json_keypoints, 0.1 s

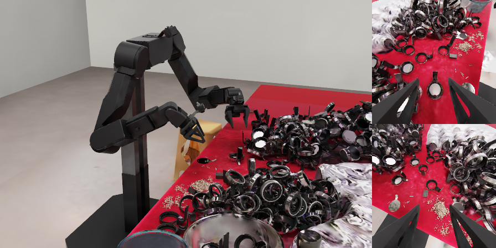R 449 -251 209, 69 27 -67, 36 -93 0, 60. L 536 22 179, 37 -67 -65, -88 -47 -2, 60. Base. Camera 950 -1727 835, -34 88 -34, 93 36 0
{"right": {"points": [366.4, -283.0, 289.8, 434.7, -213.8, 209.0, 463.6, -288.4, 209.1]}, "left": {"points": [492.1, 101.4, 257.5, 500.6, 2.7, 178.8, 571.4, 40.4, 180.1]}, "base": [0.0, 0.0, 0.000]}

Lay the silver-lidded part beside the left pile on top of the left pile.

{"right": {"points": [366.4, -282.9, 289.9, 435.0, -213.7, 209.3, 463.8, -288.3, 209.3]}, "left": {"points": [492.5, 100.3, 258.5, 501.1, 1.3, 180.4, 571.3, 38.5, 181.3]}, "base": [-0.1, 0.0, 0.000]}
